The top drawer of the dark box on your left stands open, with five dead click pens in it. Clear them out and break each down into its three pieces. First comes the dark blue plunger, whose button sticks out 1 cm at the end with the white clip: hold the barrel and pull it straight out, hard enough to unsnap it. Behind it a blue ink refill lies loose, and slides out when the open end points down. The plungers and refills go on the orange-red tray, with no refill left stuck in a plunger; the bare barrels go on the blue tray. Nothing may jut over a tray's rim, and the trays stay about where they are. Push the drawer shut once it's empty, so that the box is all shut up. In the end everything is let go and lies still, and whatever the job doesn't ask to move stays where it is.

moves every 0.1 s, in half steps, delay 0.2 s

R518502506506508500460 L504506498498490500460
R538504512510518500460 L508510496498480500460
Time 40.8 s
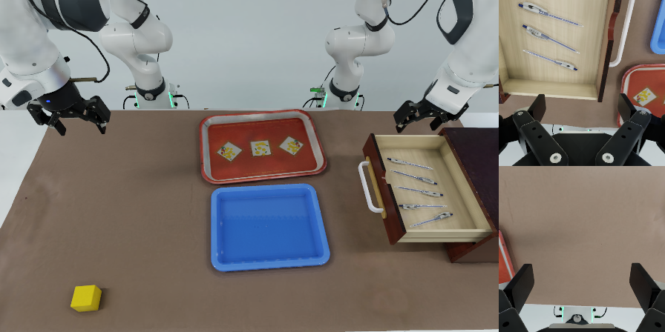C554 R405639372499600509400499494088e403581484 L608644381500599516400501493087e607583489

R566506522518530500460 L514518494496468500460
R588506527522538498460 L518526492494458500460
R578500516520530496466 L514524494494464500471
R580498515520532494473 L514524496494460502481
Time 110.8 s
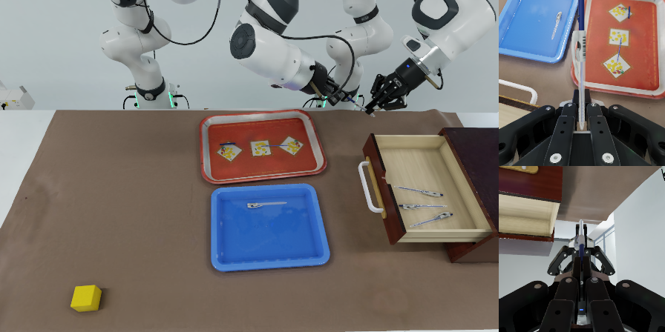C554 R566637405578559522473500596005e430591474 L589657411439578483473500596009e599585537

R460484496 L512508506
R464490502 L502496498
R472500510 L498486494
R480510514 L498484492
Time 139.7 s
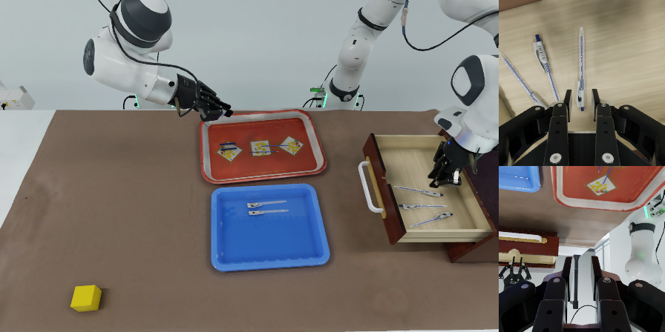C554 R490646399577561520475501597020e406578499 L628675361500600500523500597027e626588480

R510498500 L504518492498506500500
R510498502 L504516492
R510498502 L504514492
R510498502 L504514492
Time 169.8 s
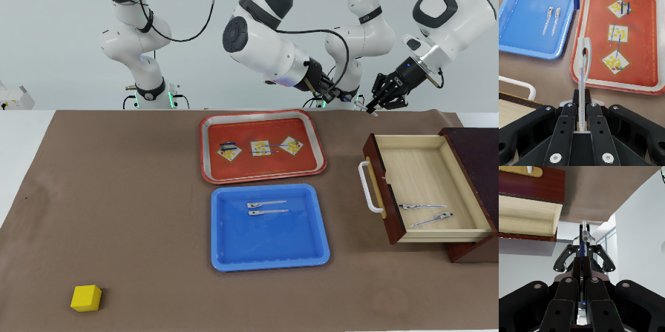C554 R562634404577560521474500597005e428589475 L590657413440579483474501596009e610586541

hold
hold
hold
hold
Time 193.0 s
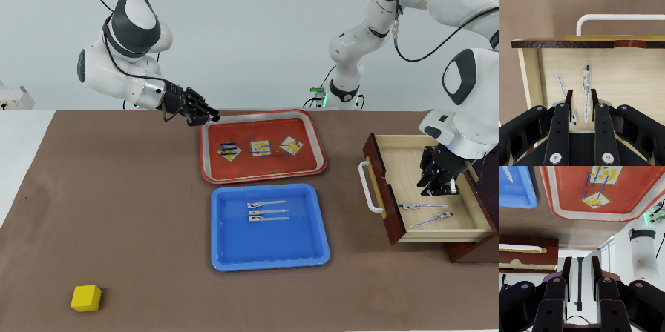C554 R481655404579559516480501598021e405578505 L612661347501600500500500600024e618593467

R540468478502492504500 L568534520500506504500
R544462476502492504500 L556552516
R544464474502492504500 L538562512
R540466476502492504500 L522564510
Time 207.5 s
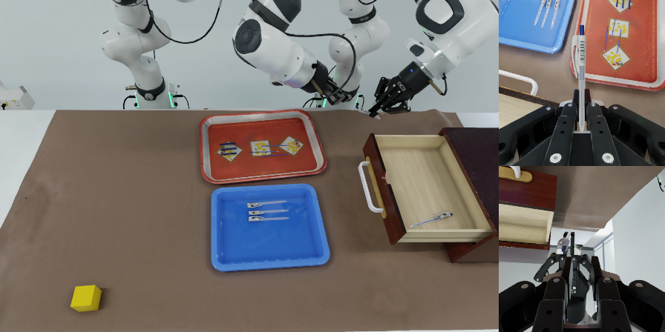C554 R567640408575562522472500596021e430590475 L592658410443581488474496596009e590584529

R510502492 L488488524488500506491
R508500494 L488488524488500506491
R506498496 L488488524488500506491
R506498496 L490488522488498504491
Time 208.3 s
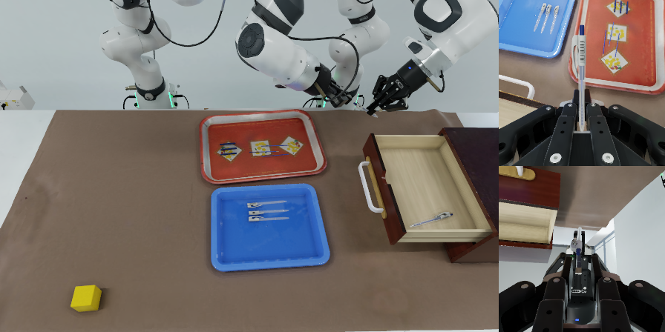C554 R569640406576562521473500596021e431592473 L590658412440579485474498596009e588585532

R504500496 L498492500
R504500496 L498490500
R504502496 L498490500
R504502496 L498490500
R504502496 L498490500
R504500496 L498490500
R504500496 L500492500
R504500496 L500494500
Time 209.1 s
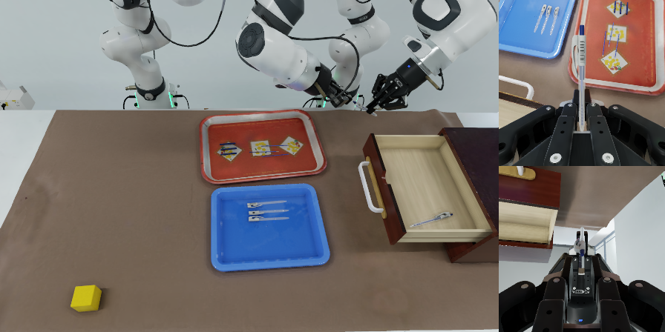C554 R569640406576562521473500596021e431592473 L590657413440578485474499596009e588586533

R504500498
R504500498
hold
hold
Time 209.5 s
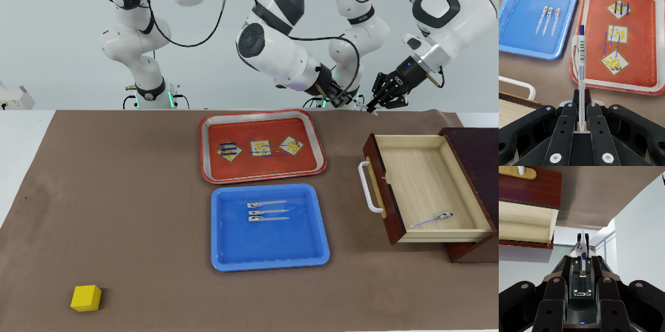C554 R569640406576562521473500596021e432592473 L590656413440578483474500596009e587586534

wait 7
R504504502
R510510504
R518516506
R522520508
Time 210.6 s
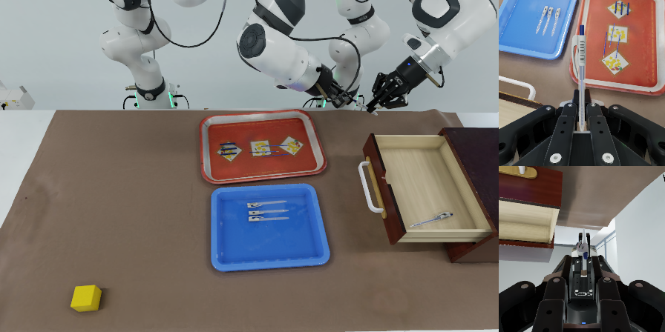C554 R570640406576561521473500596021e432592472 L590656413440578483473500596009e587586534

R520516506
R518514504
R514510502
R514510502
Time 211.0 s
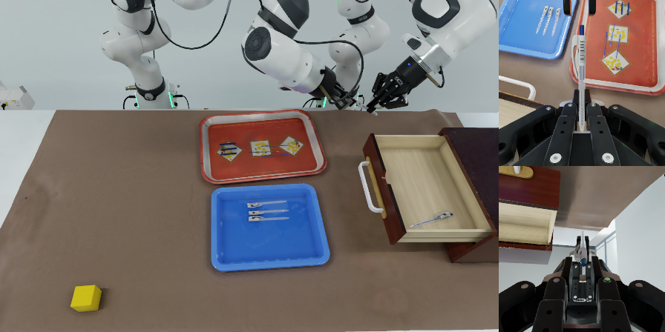C554 R573643407576562521473500596021e434593472 L590656413440579483473500596009e587586534

R510508502
R512508502
R512510502
R510506500
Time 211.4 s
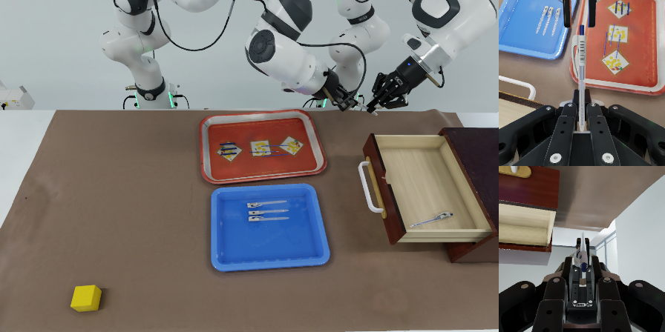C554 R575645408576562521473500596021e435594471 L590656413440579483473500596009e587586534

R506504500
hold
hold
hold
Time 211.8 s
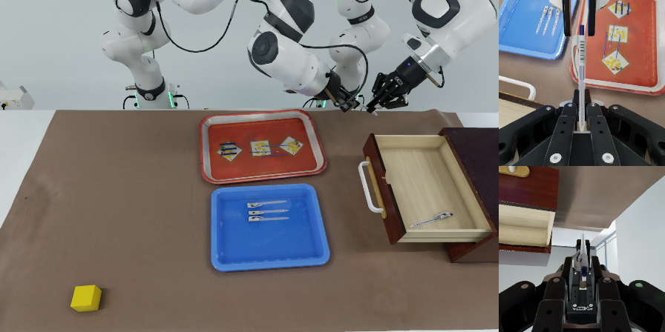C554 R576646408576562521473500596021e436595471 L590656413440579483473500596009e587586535

hold
hold
R496500500
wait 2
R496500500502500500480
R496500500502500500480
R496500500502500500480
R496500500500500500488
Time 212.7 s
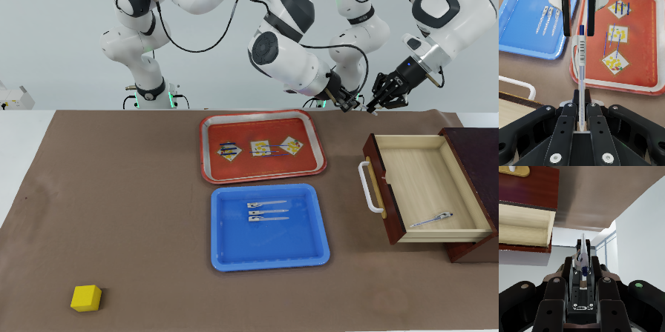C554 R576646408576561521473500596016e436595471 L590656413440579483473501596009e587586535

R496500500500500500488
R496500500500500500488
R496500500500500500492 L496498504
L496498504
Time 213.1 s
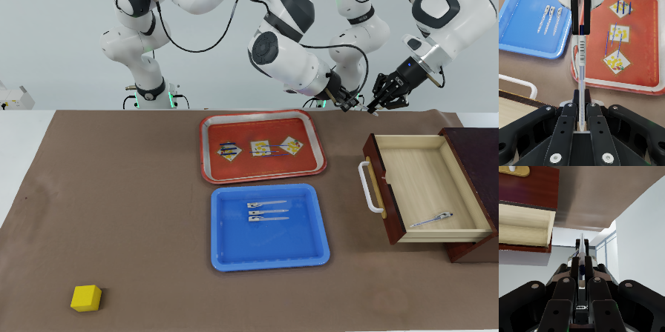C554 R576646408576561521473500596006e436595471 L590657412441579482473501596009e587586535

L496498504
L496498504
L496498504
L496498504
L496498504
L496498504
R492496498 L496498504
R486492496 L496498504
R478484494 L496498504
R468478492 L496498504
R462472490
R458468488 L504502504
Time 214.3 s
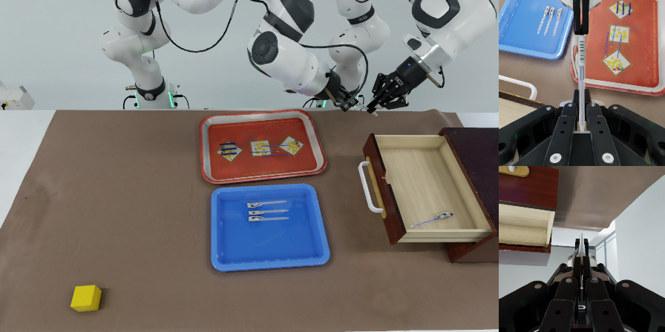C554 R576645408576562521473500596004e435595471 L590656412440578482473501596009e587586535

R454466484 L508506502
R450462482 L514510502
R446460480 L518514502
R442456478 L522518502504498494491
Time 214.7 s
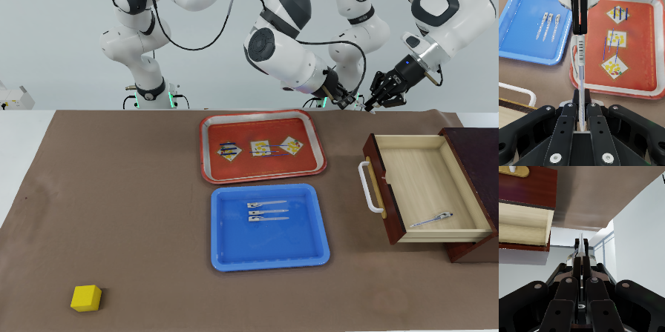C554 R573643408575562522472500596004e434594471 L587654412439577483475501597009e587586535

R438454476 L528520502504496494491
R436450474 L532524504504496492491
R434450474 L536526504504496492491
R436450472500504496496 L538528504504496492491
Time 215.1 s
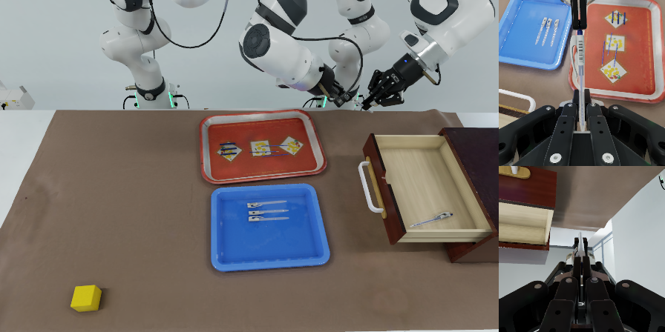C554 R571641408575562523472499596004e432593472 L585653412438576483475501597009e587586535

R446456476498504496496 L538528504504496492491
R456464478498504496496 L538528504504496492491
R464468482498504496496 L540528504504496492491
R468472482498504494496 L540530504504496490491
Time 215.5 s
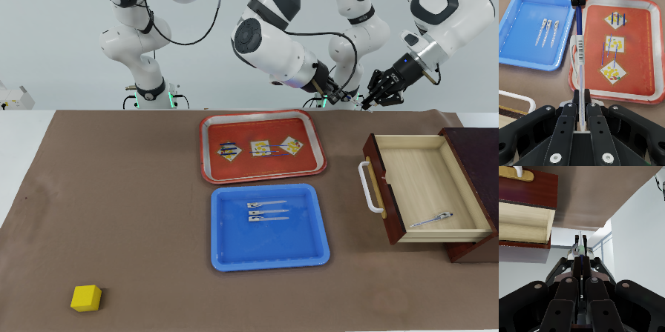C554 R566638406575563523472499596004e430591474 L585653412437576483476501597009e587586535

R470474484498504494496 L540530504504496490491
R472474484498504494496 L540528504504496490491
R472476484498504496496 L540528504504496492491
R474478484 L540528504504496492491
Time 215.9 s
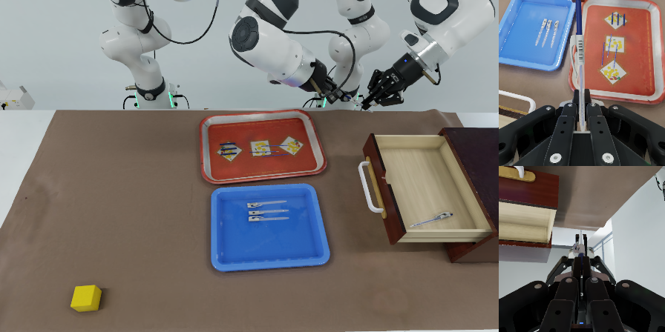C554 R565637406575563522472499596004e429590474 L585653412437576483476501597009e587586535

R476478486 L540528504504496492491
R476480486 L538528504504496490491
R478480486 L538530504504496490491
R478480486 L536528504504496492491
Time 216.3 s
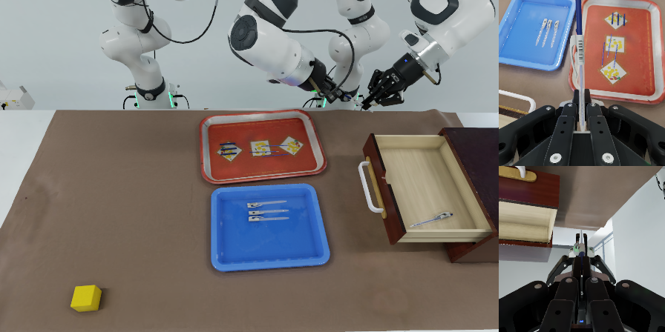C554 R564637406575563522473499596004e429590474 L585653412437576483475501597009e587586535

R478480486 L536526502504496492491
R478478486 L536526502504496492491
R478478486 L534524502504496492491
R478478486 L534524502504496492491
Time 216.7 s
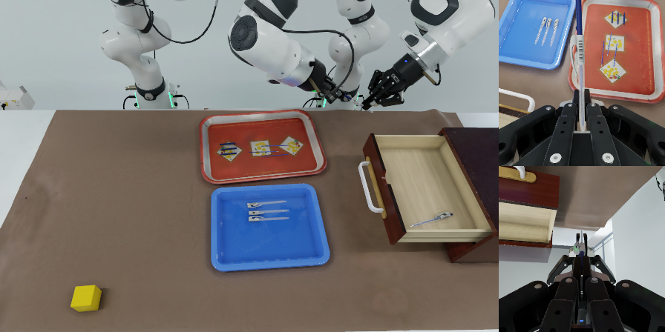C554 R564637406575563522473499596004e429590474 L586654413437576483475501597009e587586535

R478478486 L534522502502496492491
R478478486 L532522500502496492491
R478478486 L532522500502496492491
R480480488 L532522500502496492491
R480480488 L532522500502496492491
R482482488 L532522500502496492491
R482482488 L532522500502496492491
R484482488 L530522500502496492491
R484482490 L530522500502496492491
R484484490 L530522502502496492491
R484484490 L530522502502496492491
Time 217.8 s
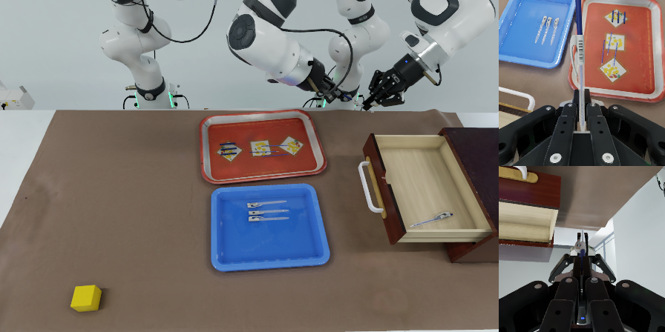C554 R563636405575563521473499596004e428590475 L586654413438576483475501597009e587586535

R486486492 L528520500502496492491
R494490502 L520510494
R504496516502496496496 L516502490
R506500520502494496496 L516500488
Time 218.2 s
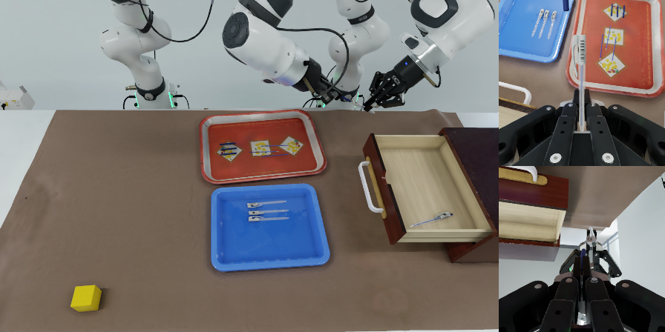C554 R561635402576563519475500597004e428589475 L588656414439578485475499597008e587586535

R504504518 L516500488
R504504518 L516500488
R504504516 L516500488
R504504516 L516500488
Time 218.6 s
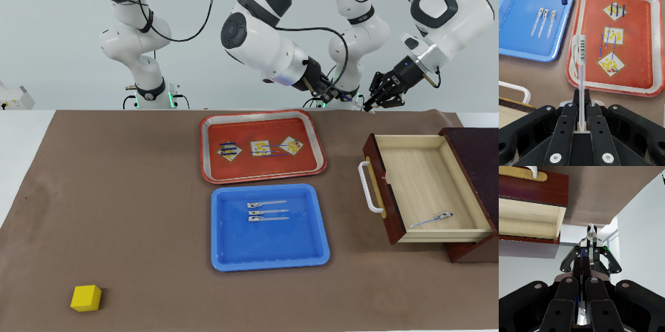C554 R561634402577561519475500597004e427589475 L588657414439578485475499597008e587586535

R504504516 L514498488
R504504516 L508498490
R504504516 L504498494
R502504514 L502498494
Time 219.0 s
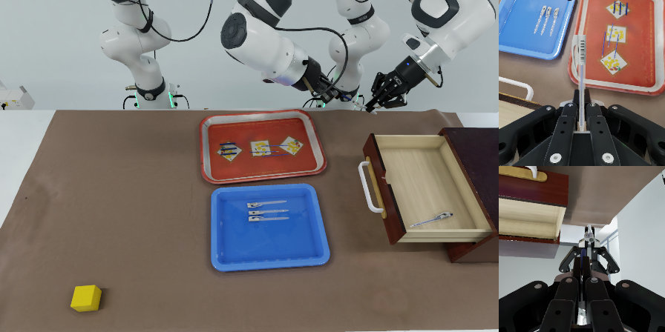C554 R561634402577561520475500597004e427589475 L590657413440579484473500596008e587586535

R502502510 L502498494
R500500506 L502498496
L502498496
L502498496
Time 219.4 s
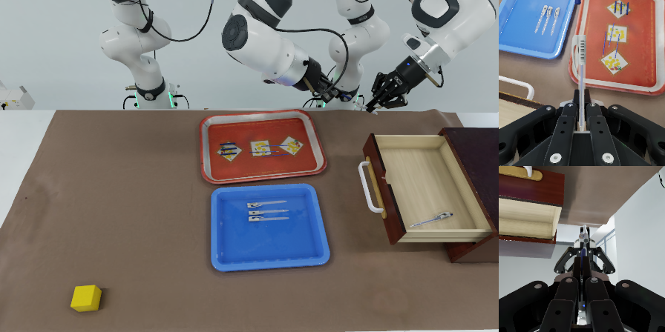C554 R561634404576561521474500596004e427589475 L590657413440579483473500596008e587586535

L500498496
R476518504500502500496 L500498496
R454536506 L500498496
R432552506500506500497 L488500496500502496491
R416560501498508500496 L474502496502502492491
R410562501498508500496 L460504496504504488491
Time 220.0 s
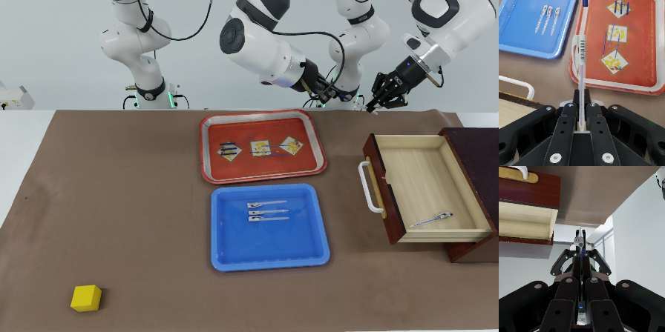C554 R560636405577560522473499596004e427588476 L590657413441579483473500596008e587586535

R428548502496508500496 L462502496504502488491
R430548502496508500496 L450502498504500484491
R430548504496508500496 L440502500506500480491
R424554504498508500496 L428506500506500476491
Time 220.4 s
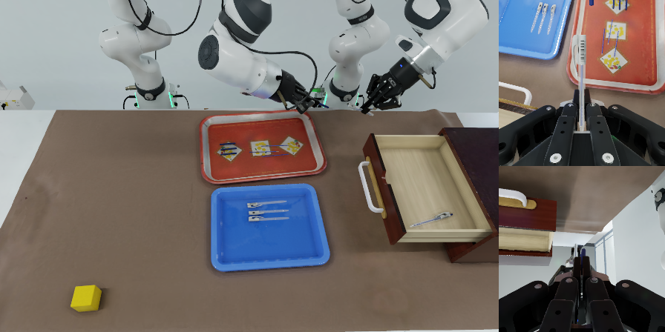C554 R549644406578559522474499597004e422585481 L587658413443581485476501597008e586587535

R436546500498508500496 L436502500506500480491
R434546500498508500497 L438508500506500480491
R434548502496508500496 L440514502506500478491
R428554504496508500497 L436522502506500476491
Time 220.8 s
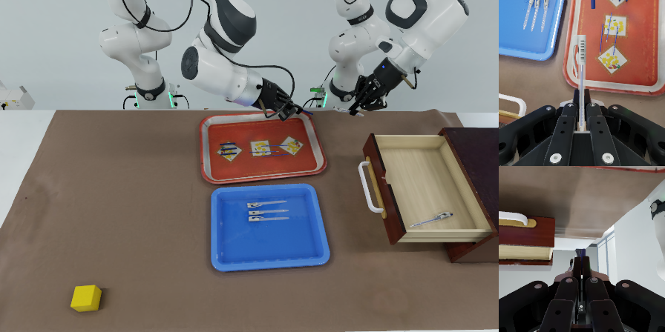C554 R538653407579559520476499597004e418582486 L578660413453587488478501597008e582588537

R438544502496508502497 L442518502506500482491
R436544502498508502497 L444522502506500482491e504498500
R434544502498508500496 L446526504506500480491
R428550502496506500496 L442534504506502478491
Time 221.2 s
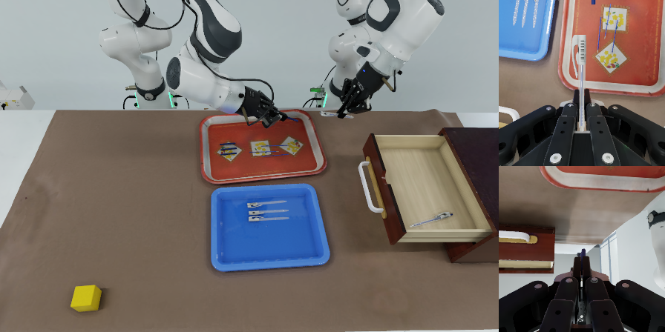C554 R529660408579558518479499598004e416581489 L571663413462592491479501598008e580589538

R440542502496506500497 L446528502506502482491
R438544504 L446534500506502482491
R436544506498506500496 L448540500506502482491
R430548506 L444550500508502480491
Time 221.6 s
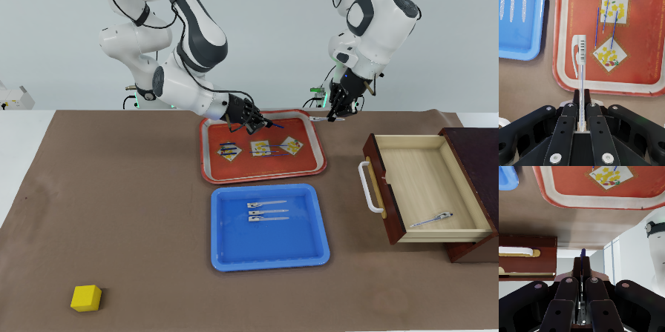C554 R519667408580558516481499598004e413580492 L565668415473596493481502598008e579590538

R440538504 L450542498508500486491
R440540506500504498497 L450548496508500486491
R438540508 L450552494508502486491
R432546510500504496497 L448560494510502484491
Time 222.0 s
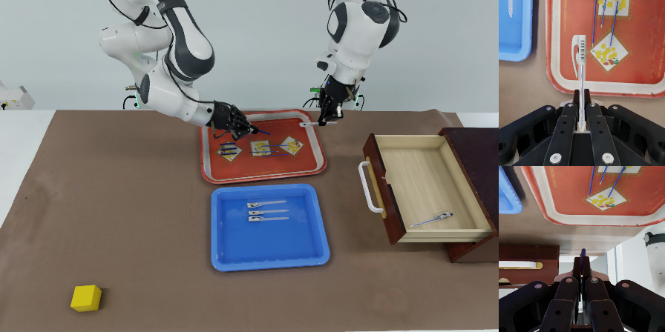C554 R508676409580558513484500599004e412580494 L559675416485599495483503599008e576591538

R444536508 L452550494510500488491
R442536508 L452548494508500488491
R440538508500502498497 L452546492508500488492
R434544508500504498497 L450550494508502488492e514474434
